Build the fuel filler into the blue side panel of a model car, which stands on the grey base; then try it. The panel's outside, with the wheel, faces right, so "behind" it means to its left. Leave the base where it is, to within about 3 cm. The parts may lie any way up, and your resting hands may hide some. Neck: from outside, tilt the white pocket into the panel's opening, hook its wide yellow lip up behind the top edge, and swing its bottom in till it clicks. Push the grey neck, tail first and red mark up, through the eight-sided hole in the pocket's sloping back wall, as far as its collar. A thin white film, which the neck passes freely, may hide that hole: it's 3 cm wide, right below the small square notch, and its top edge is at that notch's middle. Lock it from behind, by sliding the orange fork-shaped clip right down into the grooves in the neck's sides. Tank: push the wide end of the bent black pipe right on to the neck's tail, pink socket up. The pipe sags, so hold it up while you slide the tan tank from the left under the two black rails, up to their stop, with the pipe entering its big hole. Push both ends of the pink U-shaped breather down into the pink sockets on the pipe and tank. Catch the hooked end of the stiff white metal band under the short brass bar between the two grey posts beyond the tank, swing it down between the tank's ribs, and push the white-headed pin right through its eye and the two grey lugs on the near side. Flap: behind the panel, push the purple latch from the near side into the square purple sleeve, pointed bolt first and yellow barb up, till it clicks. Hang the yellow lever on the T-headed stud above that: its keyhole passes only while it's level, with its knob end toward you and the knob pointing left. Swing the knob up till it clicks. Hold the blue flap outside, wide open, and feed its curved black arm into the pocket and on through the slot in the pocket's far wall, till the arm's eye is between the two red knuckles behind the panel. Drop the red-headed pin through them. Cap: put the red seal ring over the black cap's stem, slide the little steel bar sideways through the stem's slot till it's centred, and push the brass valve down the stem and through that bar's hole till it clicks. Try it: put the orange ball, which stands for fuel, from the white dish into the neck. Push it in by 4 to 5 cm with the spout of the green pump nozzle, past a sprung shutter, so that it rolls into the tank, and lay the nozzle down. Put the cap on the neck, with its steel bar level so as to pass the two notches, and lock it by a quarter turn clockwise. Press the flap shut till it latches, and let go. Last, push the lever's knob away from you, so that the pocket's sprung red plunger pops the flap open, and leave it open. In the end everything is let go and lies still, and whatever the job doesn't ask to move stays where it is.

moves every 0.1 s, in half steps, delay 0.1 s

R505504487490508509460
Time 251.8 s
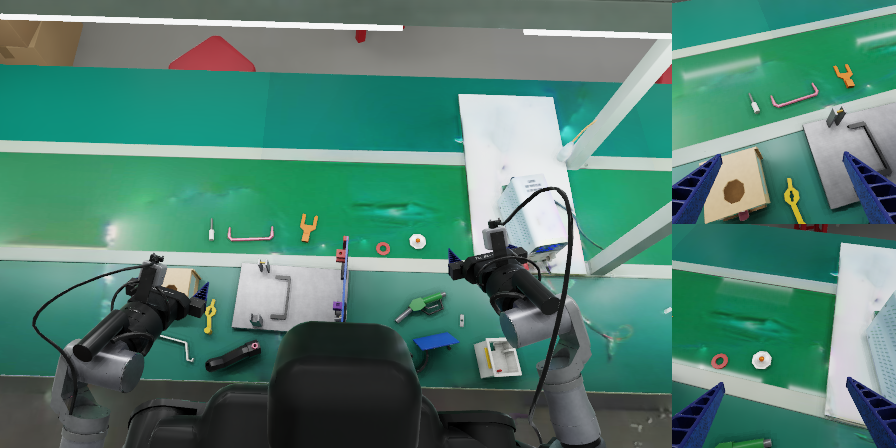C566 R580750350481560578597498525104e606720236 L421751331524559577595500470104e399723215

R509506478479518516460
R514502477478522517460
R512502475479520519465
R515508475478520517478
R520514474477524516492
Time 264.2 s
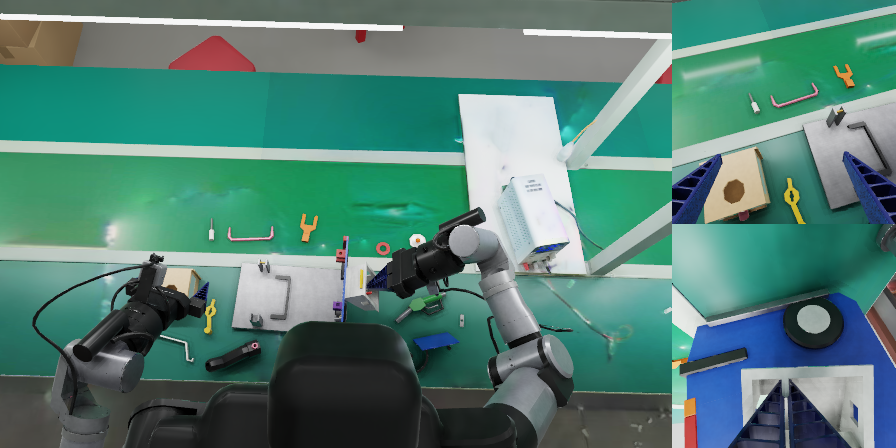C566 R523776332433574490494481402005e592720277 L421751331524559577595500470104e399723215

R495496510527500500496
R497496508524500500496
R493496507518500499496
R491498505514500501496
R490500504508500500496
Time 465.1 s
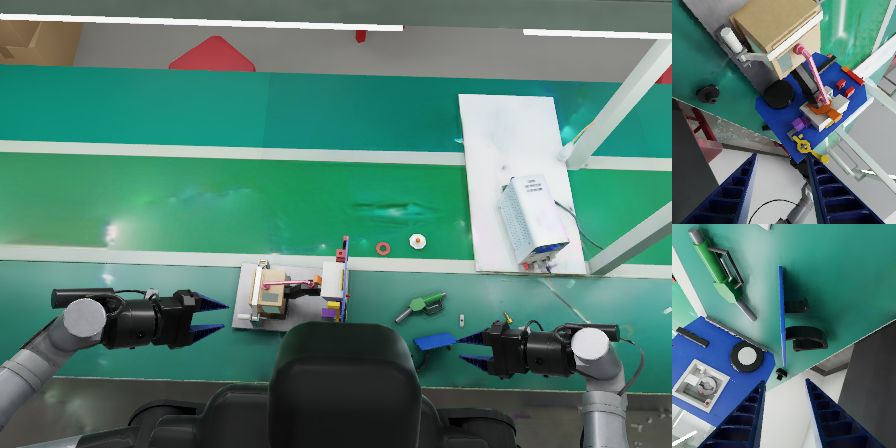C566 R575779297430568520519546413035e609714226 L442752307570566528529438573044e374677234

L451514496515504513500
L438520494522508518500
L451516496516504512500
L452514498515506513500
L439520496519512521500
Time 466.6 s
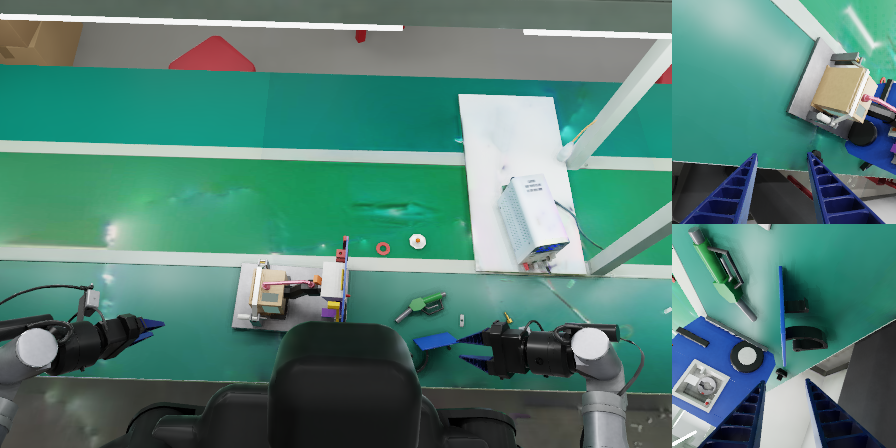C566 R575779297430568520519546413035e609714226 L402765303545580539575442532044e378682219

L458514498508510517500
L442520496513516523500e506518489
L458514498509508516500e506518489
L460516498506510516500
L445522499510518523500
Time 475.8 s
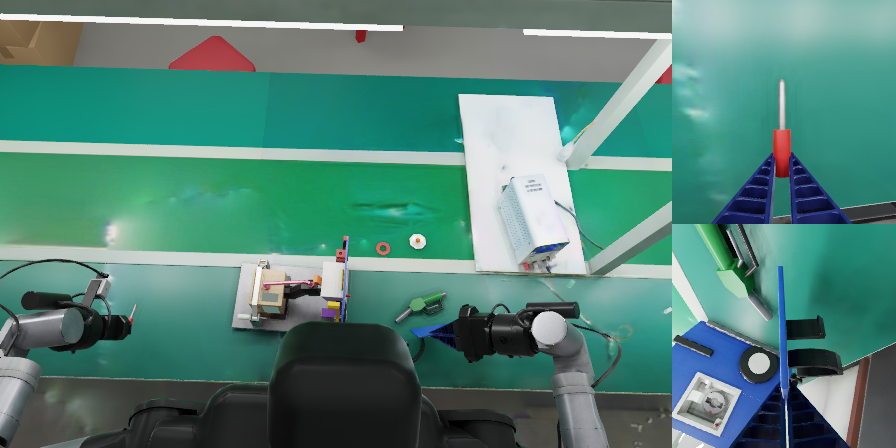C566 R560781306432571518516538409004e607719233 L380790311515596523599484501013e376694238

R488486519496502501497 L561472522488488490490
R488488519494502500497 L561474520486488488490
R488488519494502500497 L564474523485486487490
R486486518494502500497 L561474522488486490490
R488488519494502500497 L560474521488486490490
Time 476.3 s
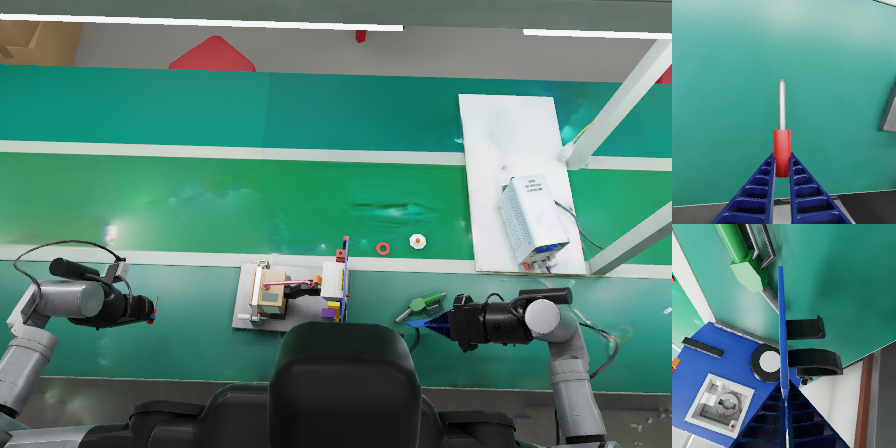C566 R557778311432572516513533407004e607719238 L396784316523597513595475518013e376695248

R486486521494502500497 L566474521485486487490e511522539
R488488519494502500497 L561476522486486488490e511524539
R488488519494502500497 L561474522486486488490
R486488521494504500497 L563472521486486488490
R488488519494504500497 L558474522488486490490
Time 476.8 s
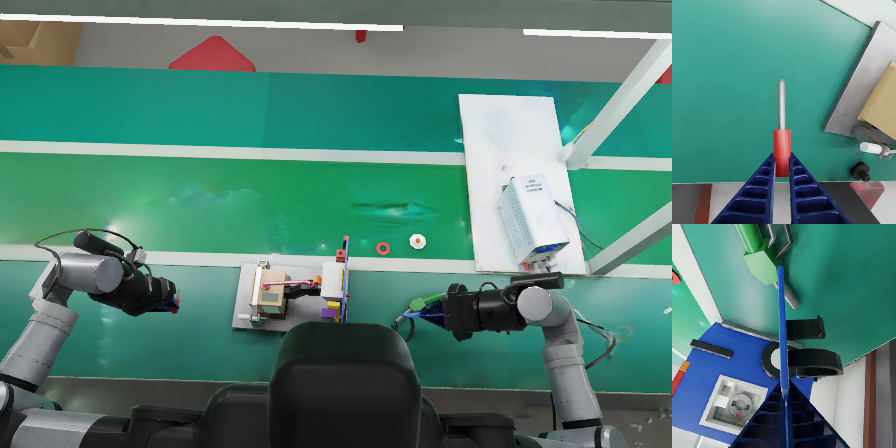C566 R553776316433573514511528405004e607719244 L412777320532595503588469535013e379699258

R486488518494502500497 L560476521486486488490
R486488521494502500497 L563474521485484487490
R488488519494502500497 L559476520486486488490
R488488519494502500497 L559474520485486489490
R486488521493504498497 L563474521485484489490
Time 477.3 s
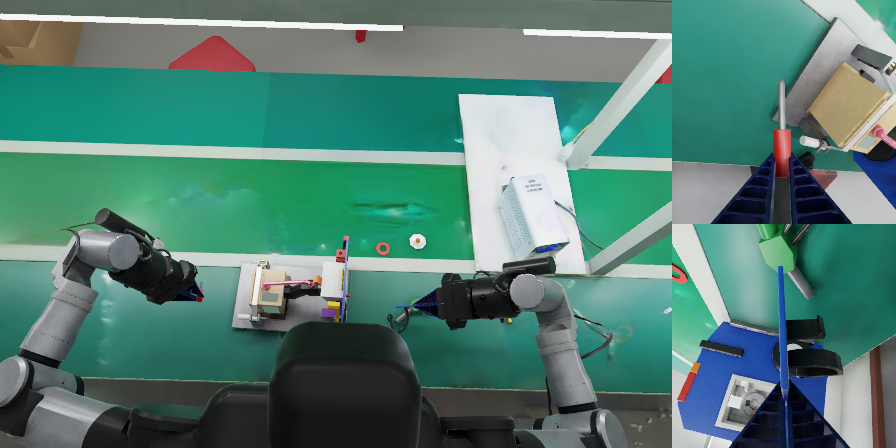C566 R550773321434574511509523403004e607719250 L427772325542591495578467553013e384703268

R488488519494504500497 L560474521488486490490
R486488518494502500497 L560474518486486488490
R485488519493502501497 L563472521485484487490
R485488519494502500497 L559474520486486488490
R486488521494504500497 L559476520486486488490
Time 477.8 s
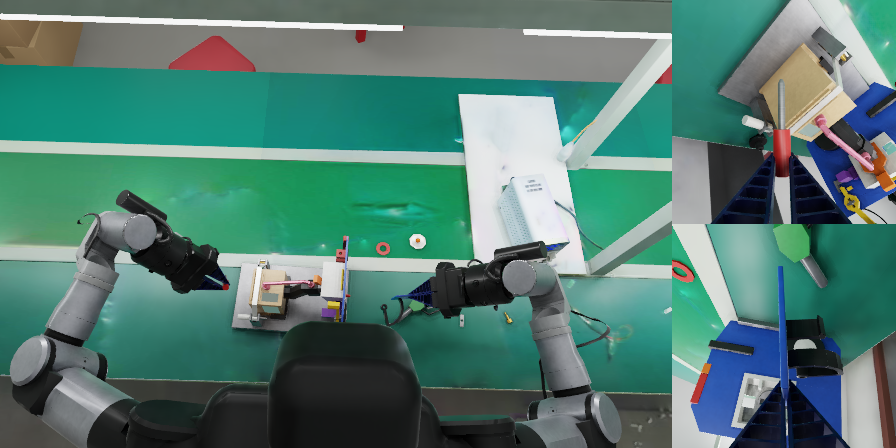C566 R547770326435575509506517402004e606718257 L443765330552585491566467568013e390706277

R486486521493504501497 L563474521486484488490
R486488518493502501497 L559474520486486488490
R485488519494502500497 L560474518486486488490
R485488519494504500497 L563474518484484488490e520498528
R486488518494502500497 L559474520486486488490e519496526
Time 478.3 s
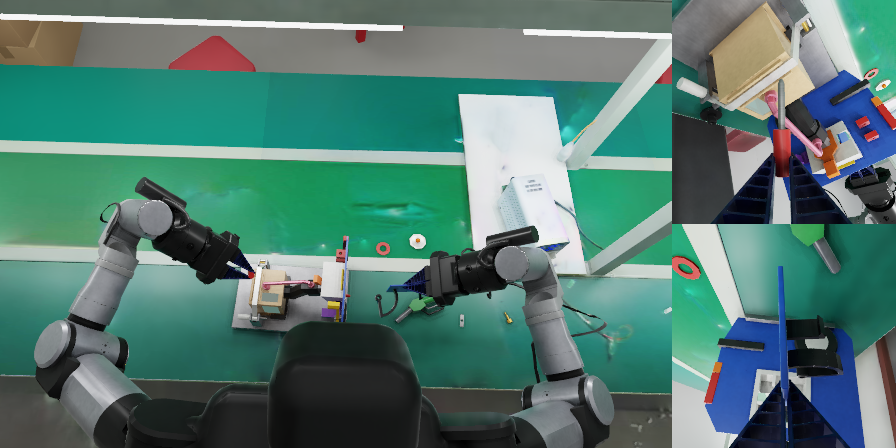C566 R543768331435576507503511401004e604717264 L460759334563577487551472581013e396708283

R486490518494502500497 L557476521488486490490
R485488522494504500497 L563474521486484488490
R486488518494504500497 L559474520486486488490
R486488518493502501497 L559472520486486488490
R485488519493502501497 L563472521485484487490
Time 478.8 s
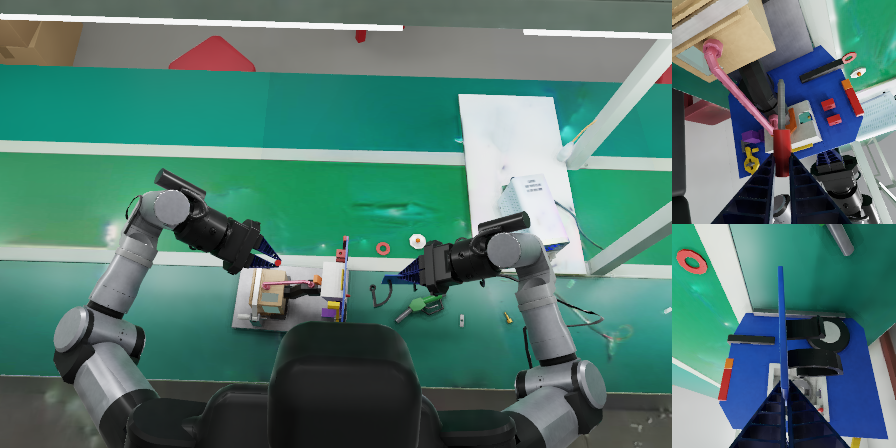C566 R540765336436577504501506400004e601716270 L475752340572569487536479591013e402709289

R485488519494504500497 L560474518486484488490
R482492513 L559474520485484489490
R480492510496500501497 L564472520486484488490
R478494509 L560474518486486488490
R478494509 L559474517486486488490
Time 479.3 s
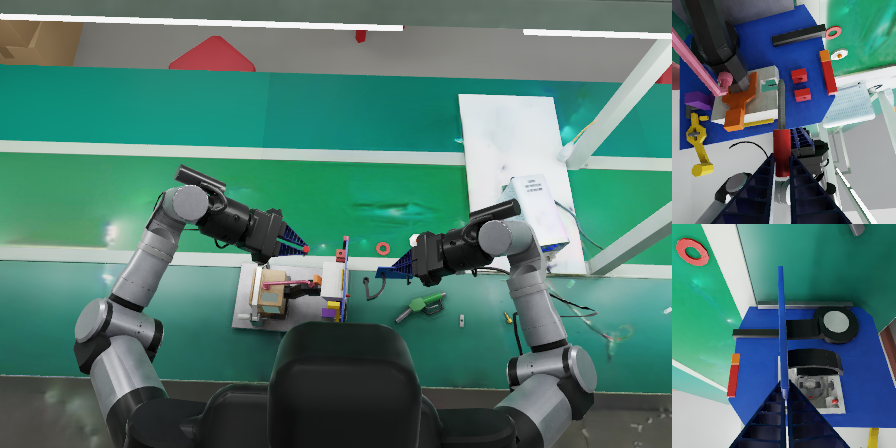C566 R535764340436577502499502400004e598716275 L491746344580559490520490597013e409712293

R479496506497502500497 L557474521486484488490
R480496505 L550476516489488491490
R484496504 L535482511493492493490
R486496502 L527500505496496496490
R486496502 L524512502
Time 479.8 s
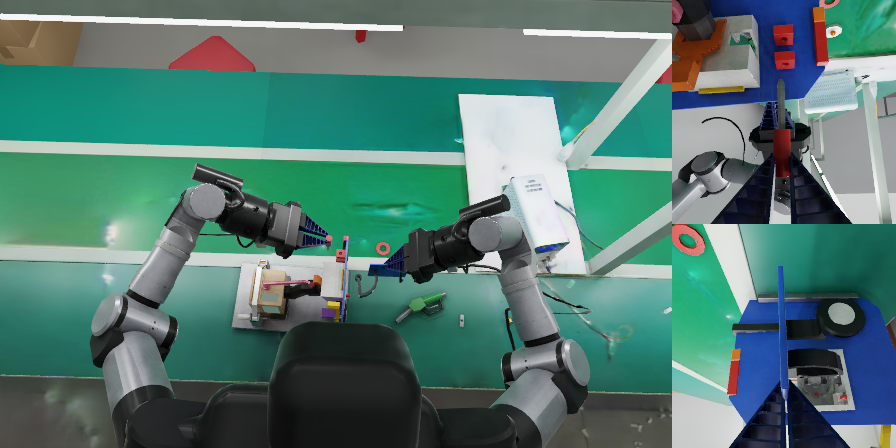C566 R531763341436577502498501400004e596716278 L502742348585552493510498600013e414714295

R486496502 L521514502499498499490
R489494502 L517510504
R490496501 L511510500499498499490
R493496501 L508508500
R493496501 L508506500499498499490
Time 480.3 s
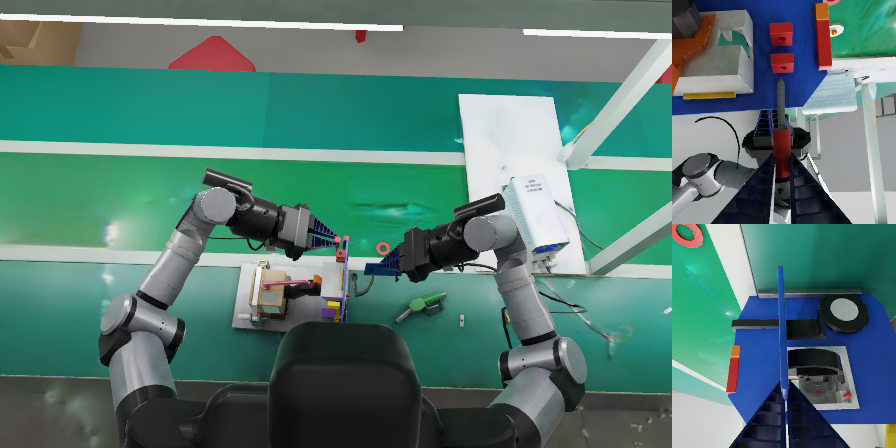C566 R529763341436577502498501400004e595716278 L506745348586551494508499600013e417715295

R493496501 L510506502
R493496501 L508506500
R493496501 L507504502
R493496501 L506502503499500499490
R496496501 L504500502
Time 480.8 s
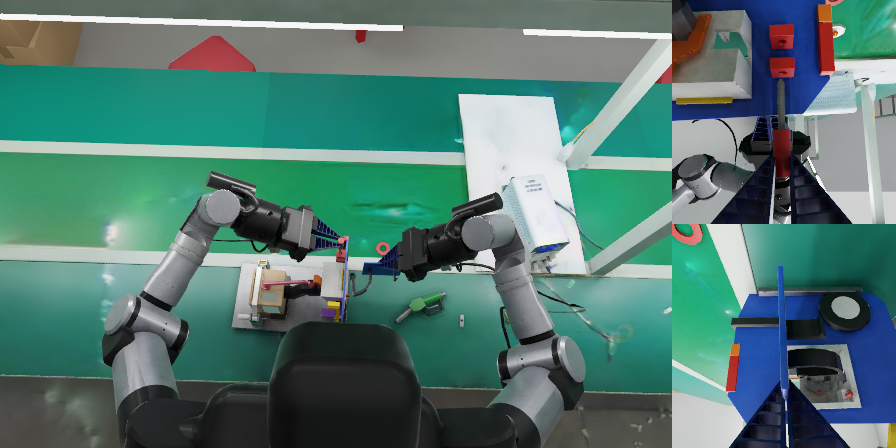C566 R528763341436577502498501400004e595716279 L508747349586551494507500600014e418716295

R497496500
hold
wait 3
R494498497
R490500495
R493500495
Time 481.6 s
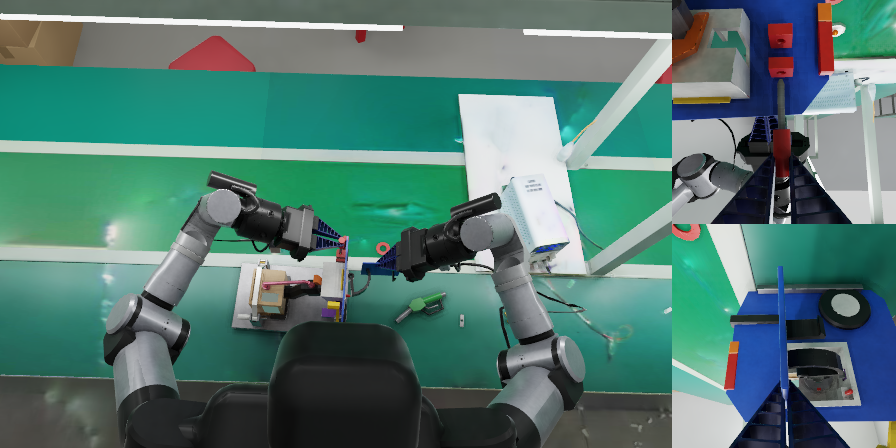C566 R527762341436577502498501400004e595716279 L508747349586550494507500600014e418716295

R495502494
R492502494
R493502495
R492502500
R491502502
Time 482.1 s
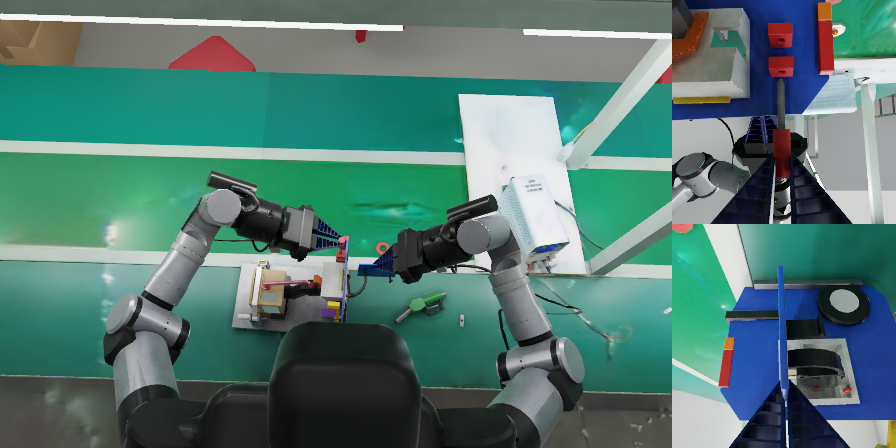C566 R525763340436577502498501400004e594717278 L508747349586550494507500600014e418716295

R494500503
R494500505
R491502505
R493502504
R494502505
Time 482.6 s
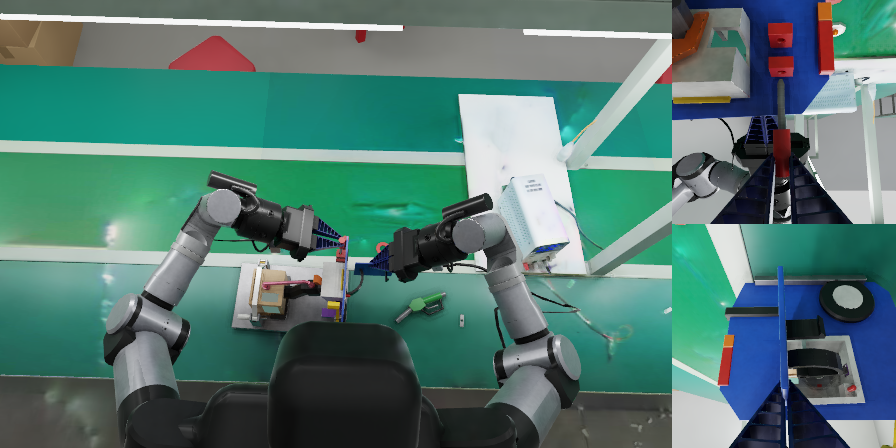C566 R523762341436577502498501400004e593717280 L508747349586550494507500600014e418716295

R491502508
R494500505
R496502504
R496502504
R493502507
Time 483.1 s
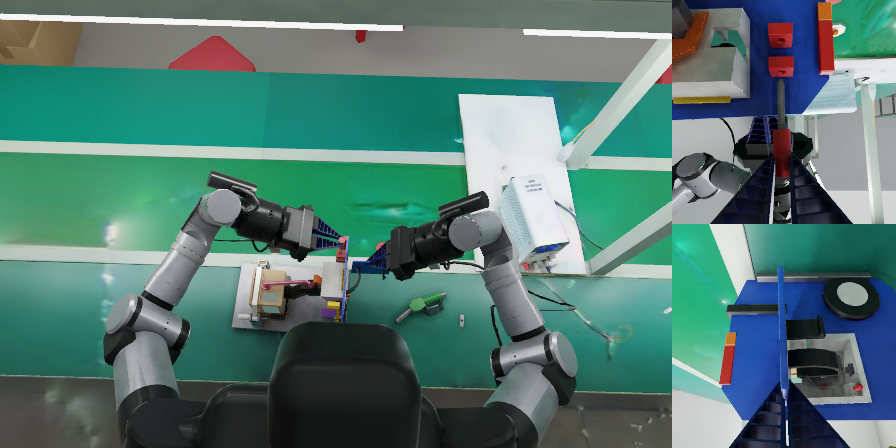C566 R521762342436577502498501400004e592717281 L508747349586550494507500600014e418716295

R491500508
R493500507
R495502507
R495502510
R495502513
